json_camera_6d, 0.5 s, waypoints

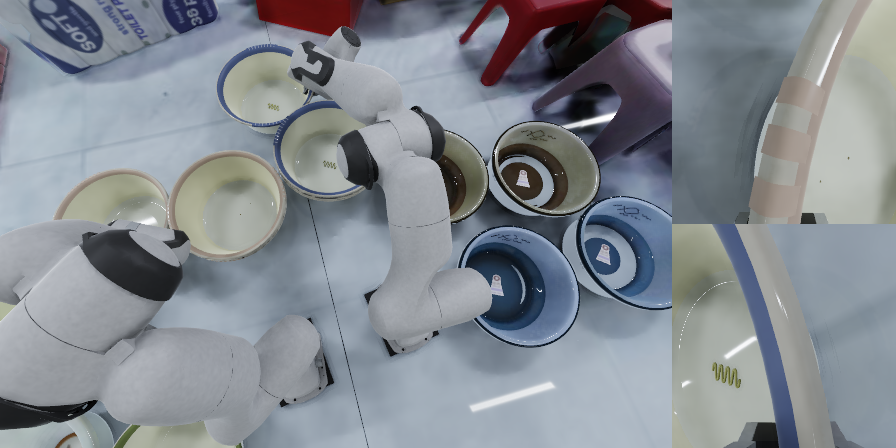R -101 -484 989, -51 14 85, 84 30 45, 8. L -587 104 821, -37 -11 92, -62 -71 -33, 8. Camera 926, 0 -28 -96
{"right": {"position": [-0.101, -0.484, 0.989], "rotation": [0.185, -0.944, 0.272, 0.840, 0.296, 0.455], "gripper": 0.008}, "left": {"position": [-0.587, 0.104, 0.821], "rotation": [-0.693, 0.693, -0.199, -0.618, -0.714, -0.330], "gripper": 0.008}}

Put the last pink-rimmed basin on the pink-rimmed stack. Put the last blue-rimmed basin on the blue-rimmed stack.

{"right": {"position": [-0.081, -0.503, 0.826], "rotation": [0.183, -0.944, 0.273, 0.840, 0.295, 0.456], "gripper": 0.000}, "left": {"position": [-0.554, 0.054, 0.672], "rotation": [-0.693, 0.694, -0.195, -0.619, -0.712, -0.332], "gripper": 0.000}}
